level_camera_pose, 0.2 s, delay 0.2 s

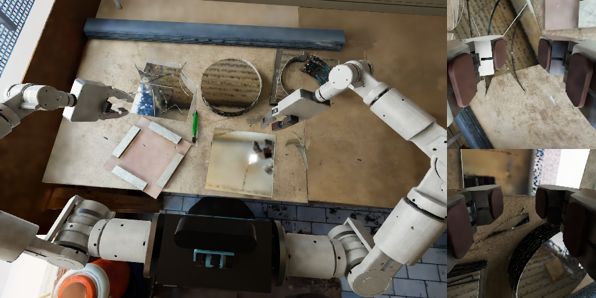R 214 968 427, -45 89 0, -89 -45 3, 51. L -443 955 527, 30 86 42, -51 51 -69, 51. Camera 1088, 1 95 31, 100 -1 0
R553742357455589500411455503051 L389739382530586542449551431051

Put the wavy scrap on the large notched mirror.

R551745361449586500414449503050 L389740381530586541449551431051
